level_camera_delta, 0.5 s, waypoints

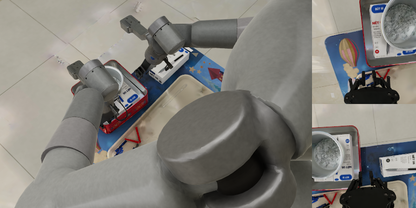R -39 902 640, -26 94 23, 73 3 69, 19. L -149 904 462, -10 99 10, 77 1 64, 18. Camera 1003, 0 86 50, 100 0 0

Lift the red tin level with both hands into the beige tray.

R487505487504502499501 L464502538503493502501
